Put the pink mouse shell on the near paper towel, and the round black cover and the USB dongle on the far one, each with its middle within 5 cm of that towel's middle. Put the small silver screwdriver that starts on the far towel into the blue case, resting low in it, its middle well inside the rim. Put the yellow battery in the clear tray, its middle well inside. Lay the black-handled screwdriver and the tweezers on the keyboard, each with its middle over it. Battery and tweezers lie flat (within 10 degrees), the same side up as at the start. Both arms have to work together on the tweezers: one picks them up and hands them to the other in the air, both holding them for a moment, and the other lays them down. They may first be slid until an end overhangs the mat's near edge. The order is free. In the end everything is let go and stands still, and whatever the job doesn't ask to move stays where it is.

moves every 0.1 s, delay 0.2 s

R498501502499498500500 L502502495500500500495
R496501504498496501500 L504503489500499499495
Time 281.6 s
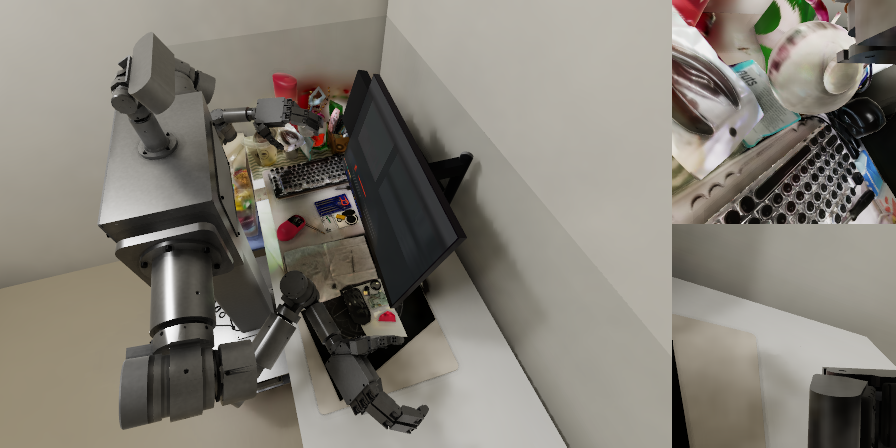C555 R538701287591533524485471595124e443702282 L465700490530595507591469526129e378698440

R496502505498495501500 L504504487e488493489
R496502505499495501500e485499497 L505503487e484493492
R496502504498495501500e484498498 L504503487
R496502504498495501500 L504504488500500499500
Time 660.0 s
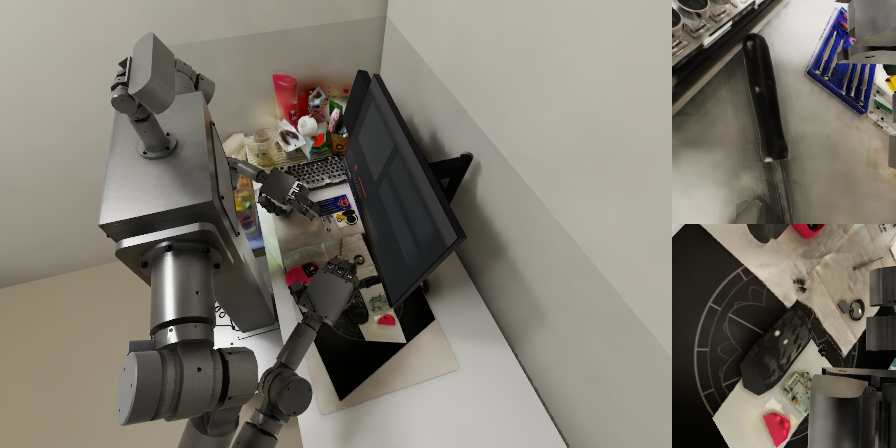C555 R498708341500596529414514451061e443685223 L467735429517599503597484483085e352688461

L502501498
L502500499
L502500499
L502500498
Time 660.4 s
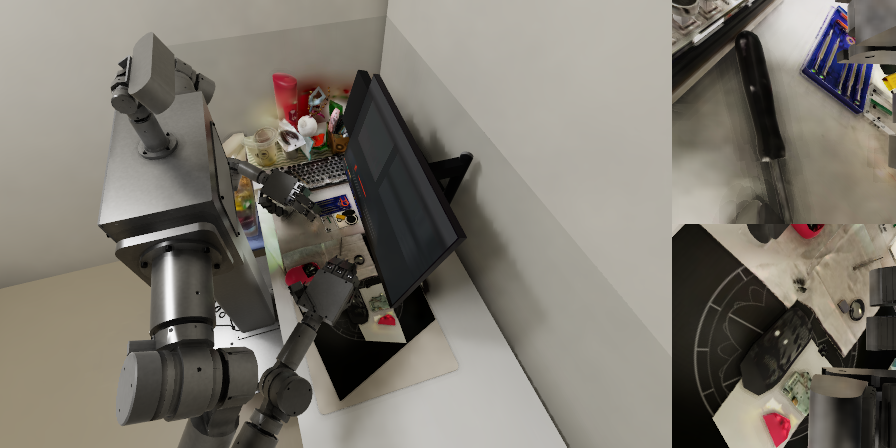C555 R498708341500596529414514451061e443685223 L468735428517599503597484483085e352688460

L502500498
L502500498
L502500499
L502500499
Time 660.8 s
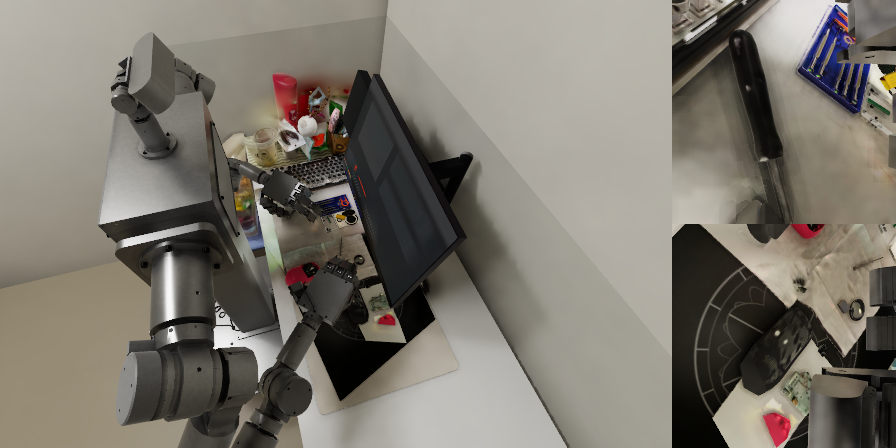C555 R498708341500596529414514451061e443685223 L469735427517599503597484483085e353689460

L501500498
L501500498
hold
hold
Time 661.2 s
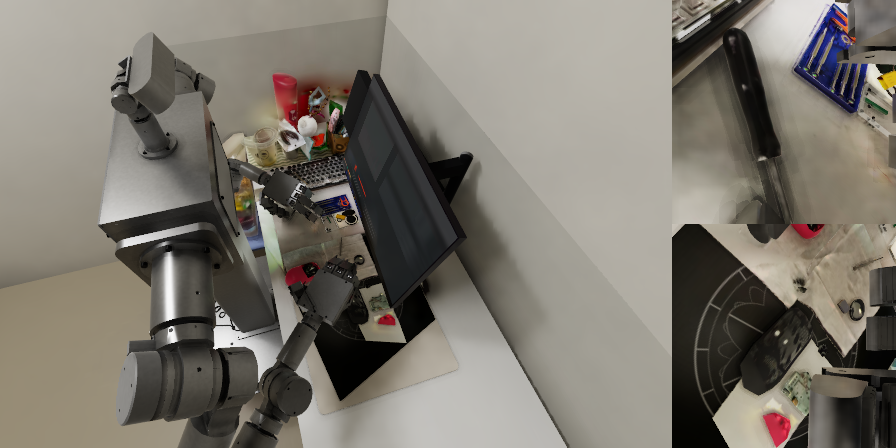C555 R498708341500596529414514451061e443685223 L470735426517599503597484483085e354689460

hold
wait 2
L499500506502499500487
L497500512503497500487
L496500513503497500506
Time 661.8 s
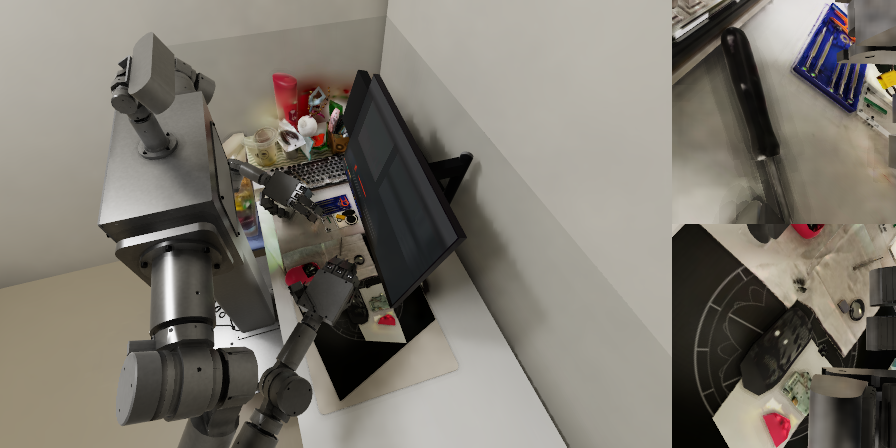C555 R498708341500596529414514451061e443685223 L470735426517599503597484483085e354689460

L496500512503497501500
L498500508
L499500507503499501487
L500501509504498502487
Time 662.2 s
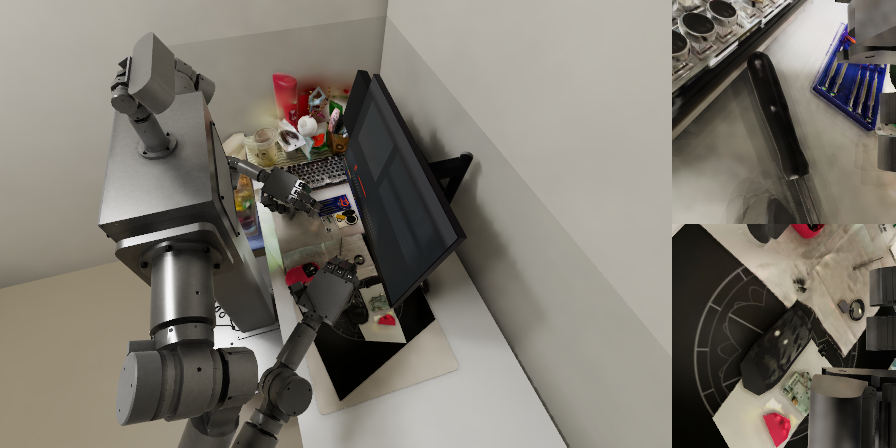C555 R498708341500596529414514451061e443685223 L469735431516598509598485487070e351687460

L500502510503498502500
L501501510503498502500
L501500509503498502500
L500500505
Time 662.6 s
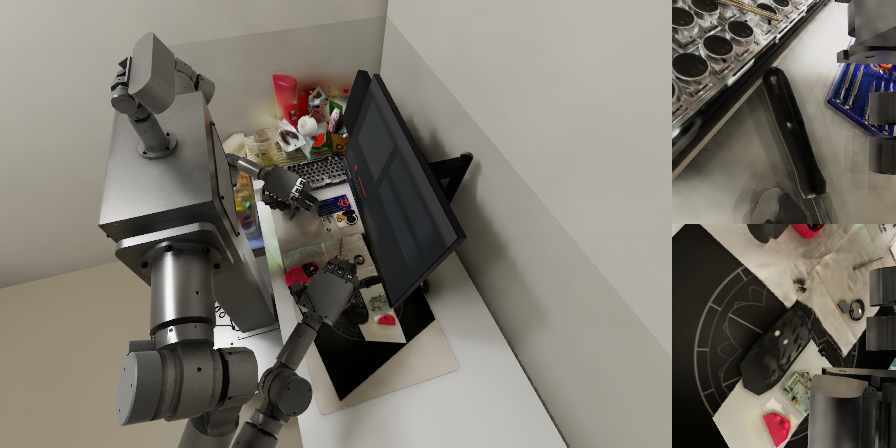C555 R498708341500596529414514451061e443685223 L469735435514598513599488488056e351687461

L500501504502499501485
L501501505502499502485
L502501506502499502507
L502501506502499501500
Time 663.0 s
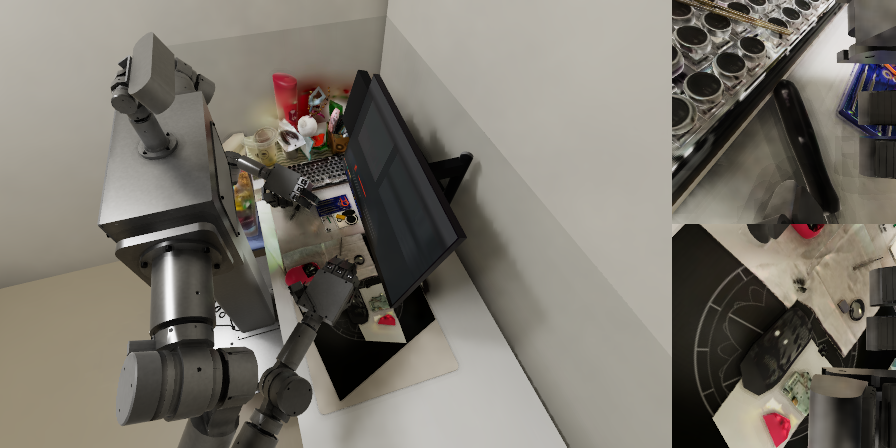C555 R498708341500596529414514451061e443685223 L469735438510598517599491490037e350687462

L501501505502499501500
L501501504
L501501503502499501500
L501501503
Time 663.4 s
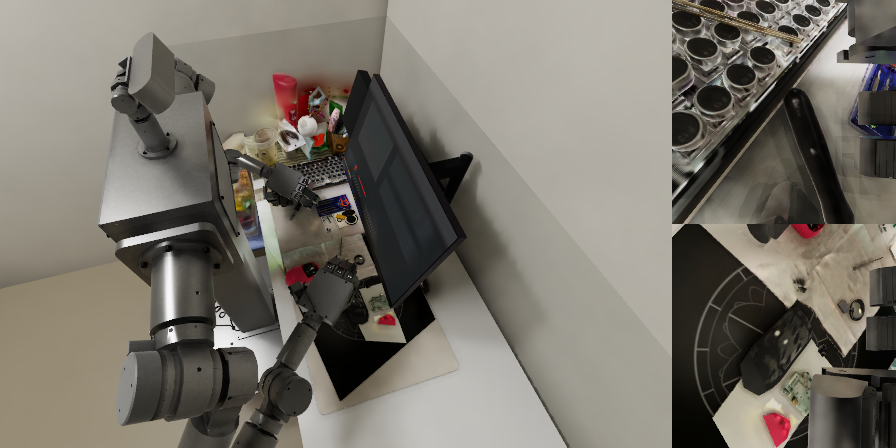C555 R498708341500596529414514451061e443685223 L470736440508598520599494492040e351687464

L501500503501500501500
L501500503
L501500502502500501500
L500501501
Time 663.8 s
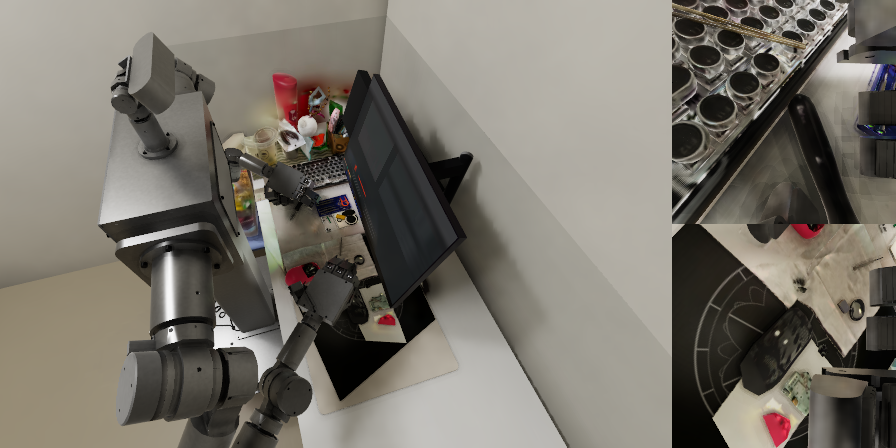C555 R498708341500596529414514451061e443685223 L470736441506597521600495492040e351687466

Le500500495
L500502501e500500494
L500503500
L500502500
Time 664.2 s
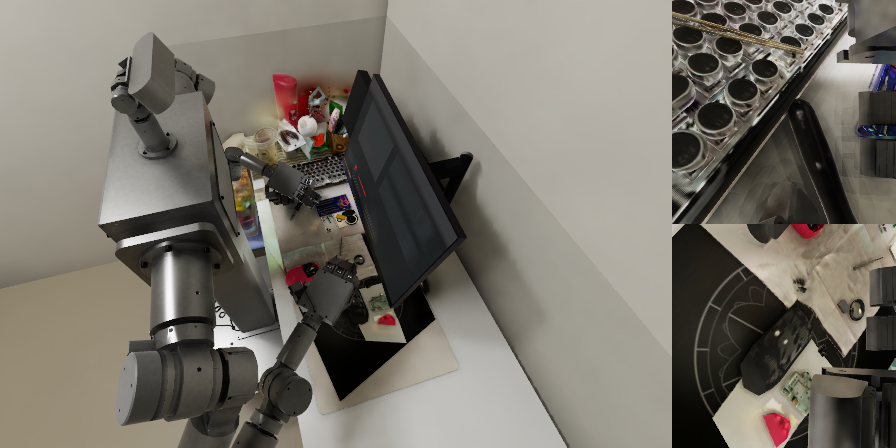C555 R498708341500596529414514451061e443685223 L470736442506597523600496492040e352688466

L500502500
L500502500
L500502500
L500502500
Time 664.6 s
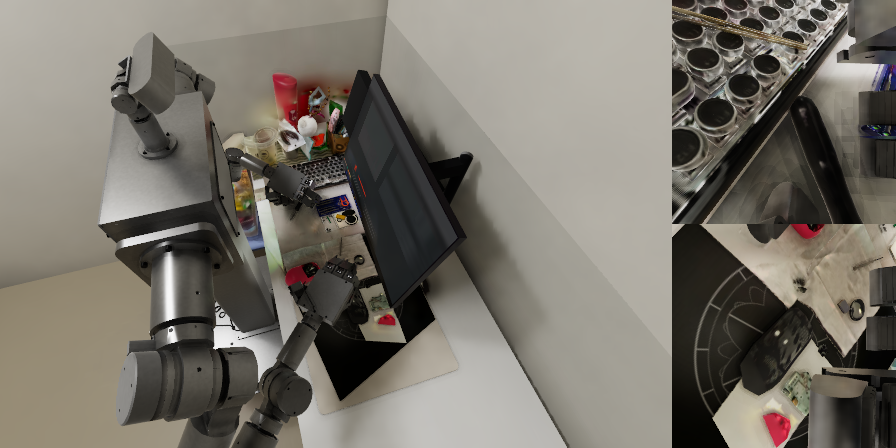C555 R498708341500596529414514451061e443685223 L470737442506597523600496492040e352688465

L500502500
hold
hold
hold
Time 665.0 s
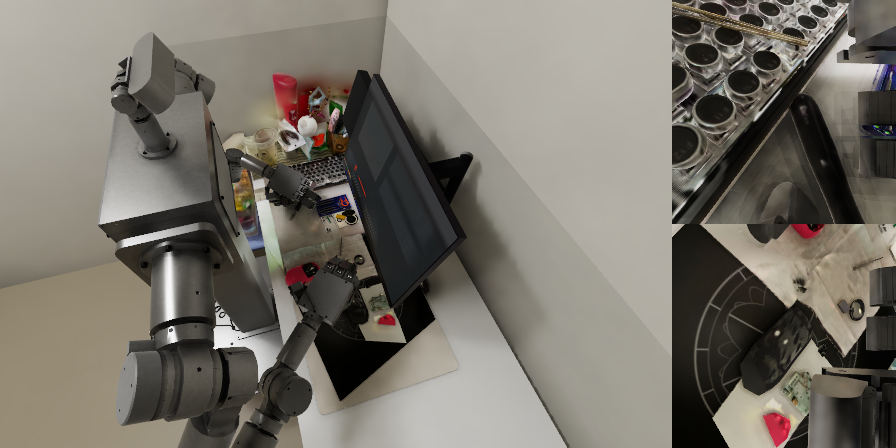C555 R498708341500596529414514451061e443685223 L470738442506597523600496492040e352688465

hold
L500501500500499500495
L500502500500499500495
L500502500
L500502500
L500502500
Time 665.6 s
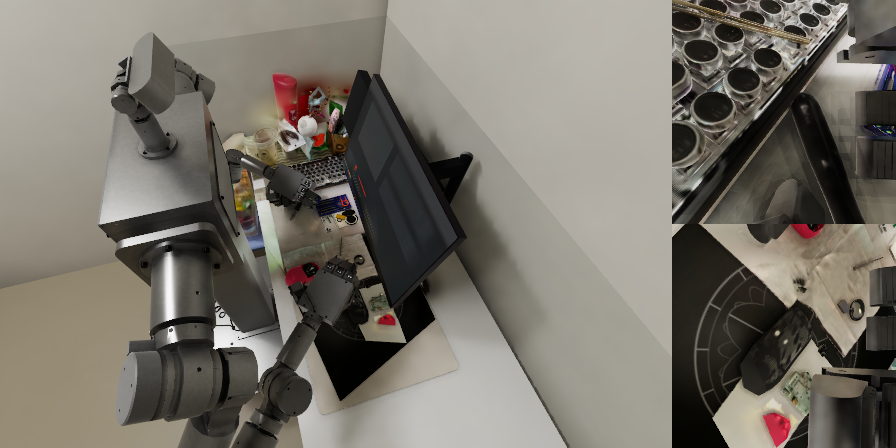C555 R498708341500596529414514451061e443685223 L471738442506597523600496493034e352688464

L500502500500500500495
L500502500500500500495
L500501500500500500491
L500500500500500500491
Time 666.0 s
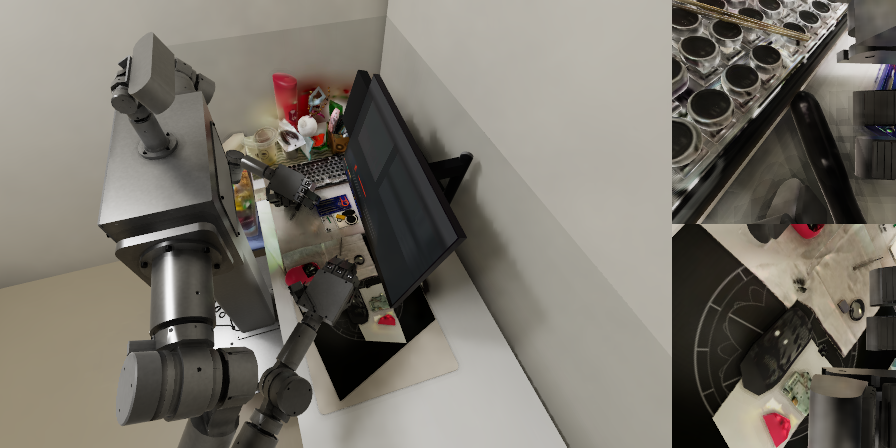C555 R498708341500596529414514451061e443685223 L471739442507597523600495492032e352688463

L500500500500500500492
L500499500500500500491
L500499500500500500495
L500500500500500500495
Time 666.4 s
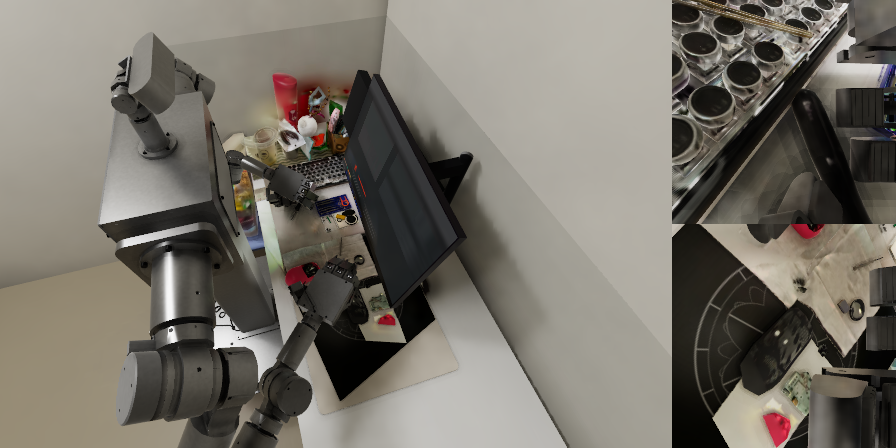C555 R498708341500596529414514451061e443685223 L471739442506597523600496493015e352688463

L500500500500500500495
L500500501500500500495
hold
hold
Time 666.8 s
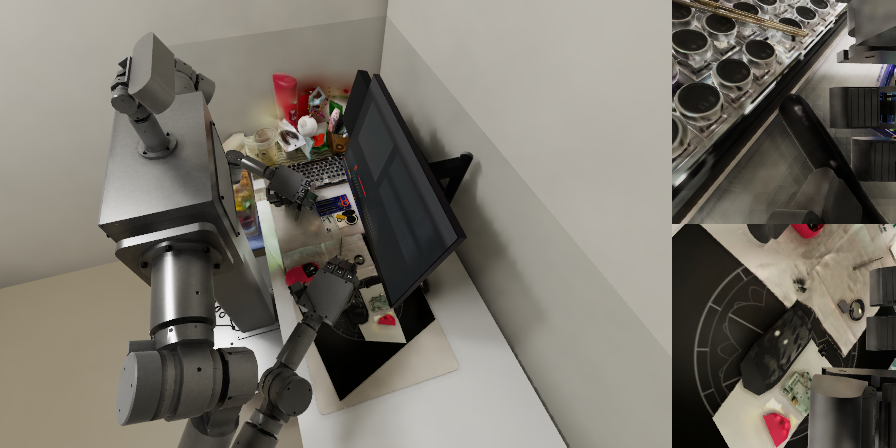C555 R498708341500596529414514451061e443685223 L471739442506597523600496493003e352688463

hold
L500500500500500500505
hold
hold
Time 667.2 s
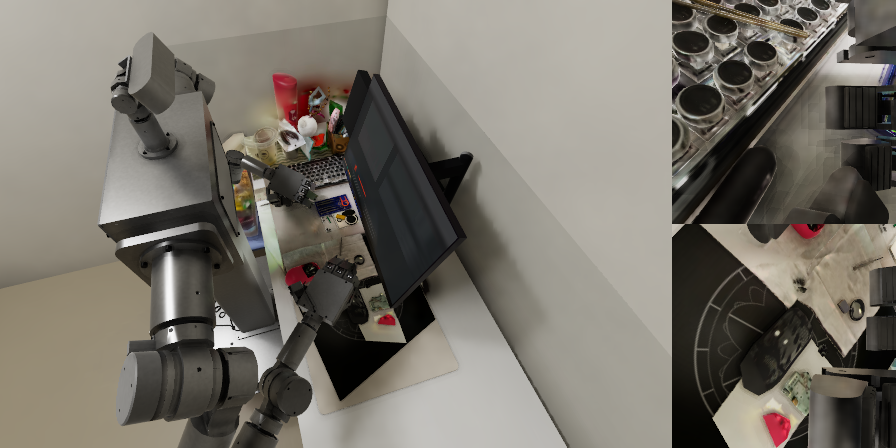C555 R498708341500596529414514451061e443685223 L471739442506597523600496493000e352688463

hold
hold
L498495499500500500527
L496489498499501500527
L495487497499501499514
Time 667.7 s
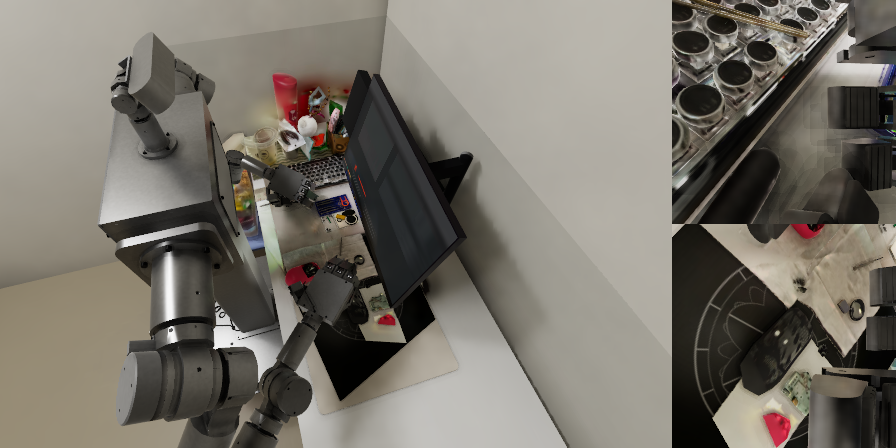C555 R498708341500596529414514451061e443685223 L471739442506597523600496493000e352688463

L495487498
L495487497499501500500
L497493499
L494496499498503499523
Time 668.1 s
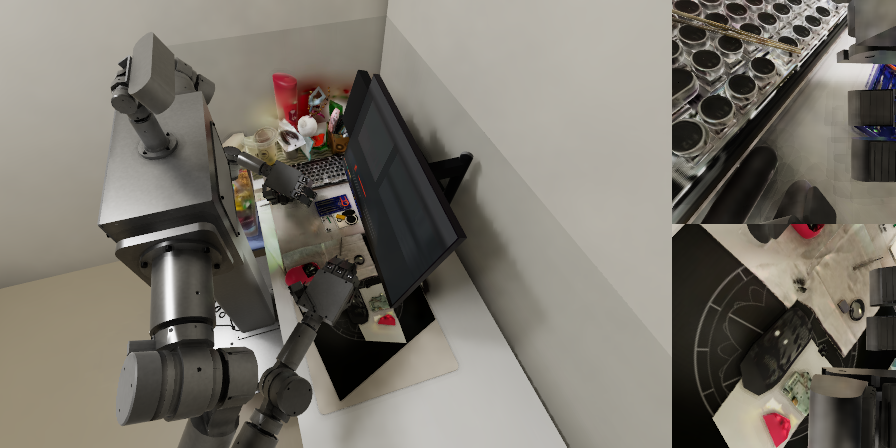C555 R498708341500596529414514451061e443685223 L469735441507597521600495492025e350686465

L489495497496504498523
L487495497495505498511
L487495497495505498500
L487495497496505498500
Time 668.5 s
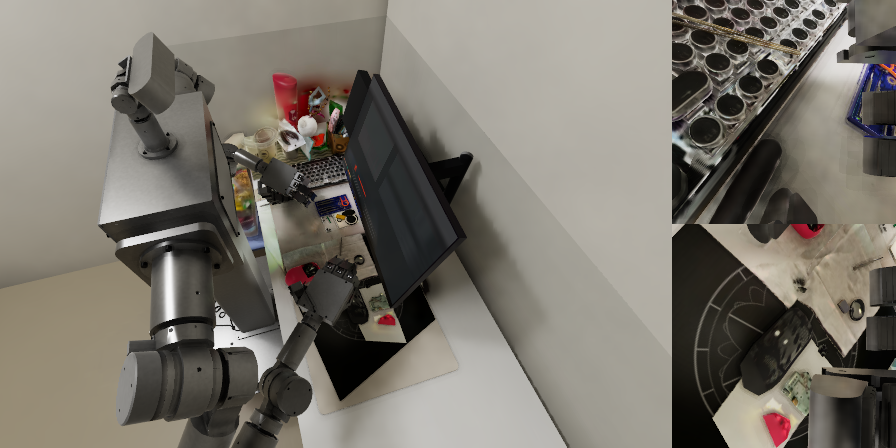C555 R498708341500596529414514451061e443685223 L465731440509598517599493488046e347684468

L492497498497503499500
L492498499498502499524
L488498499497503498524
L486498499496504498510
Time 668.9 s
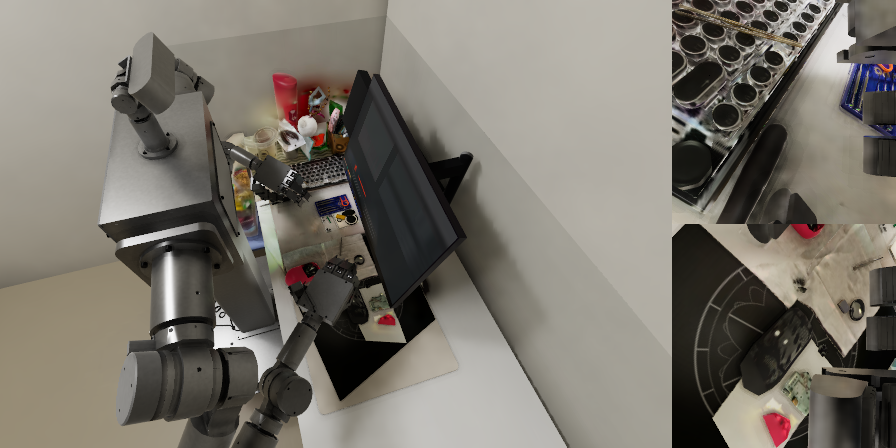C555 R498708341500596529414514451061e443685223 L461729439513599511598489482053e345682469

L488498499497503499500
L489498499497503499500
L490498499497503499500
L492499499498502499500
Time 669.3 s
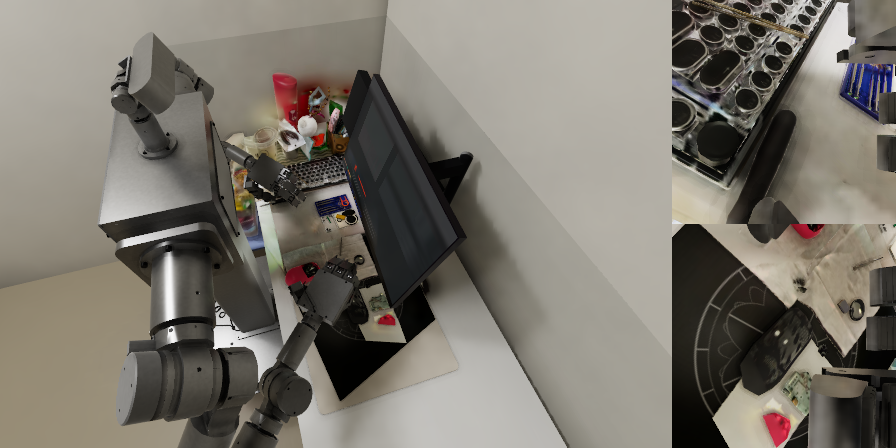C555 R498708341500596529414514451061e443685223 L456728439516599506597486478069e342680470

L492500500499501500516
L492501501500500500516
L494501502500500500507
L494501502
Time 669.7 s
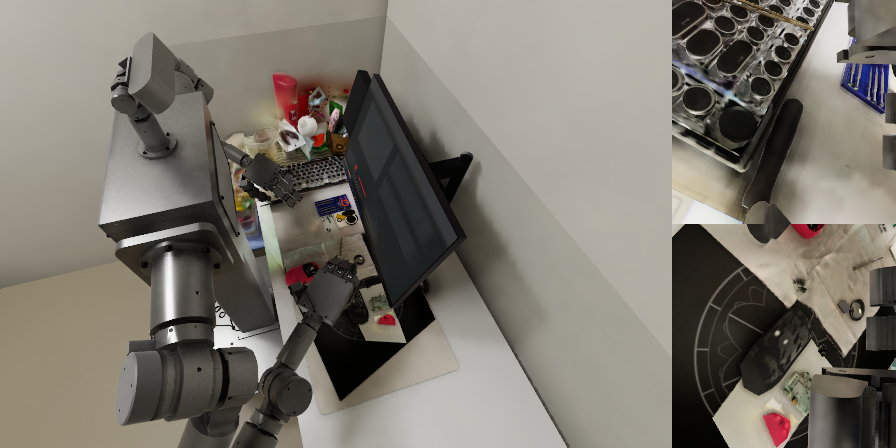C555 R498708341500596529414514451061e443685223 L452728439516599503596485476080e341678471

L494501501
L495501501
L495500501
L496500501
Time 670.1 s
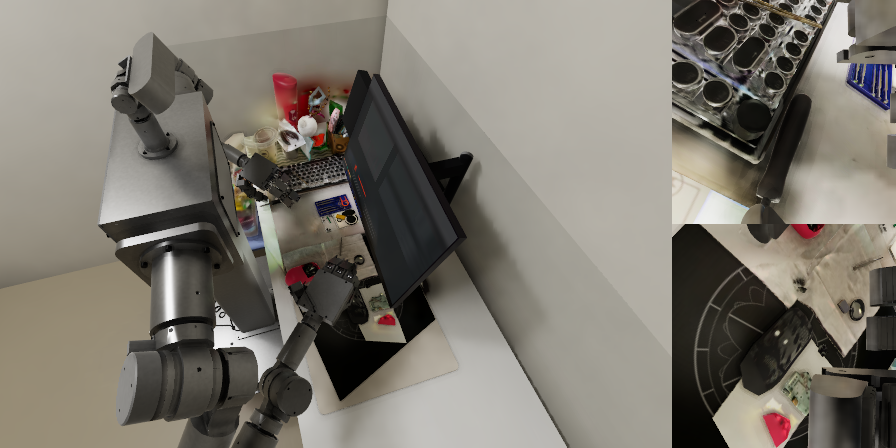C555 R498708341500596529414514451061e443685223 L450729440516599503596485476083e339677471

L496501501
L497501501
L497500500
L497500500
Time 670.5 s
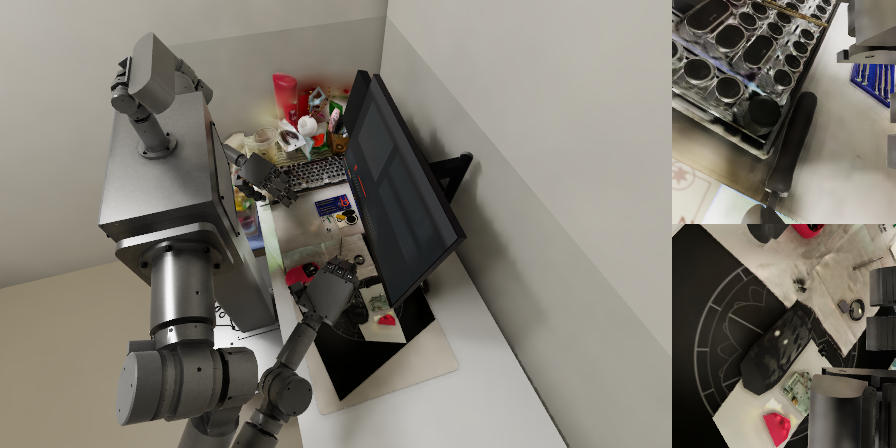C555 R498708341500596529414514451061e443685223 L448729440516599503596485476084e338676471

L497501501
L498501501
L498500500
L498500500
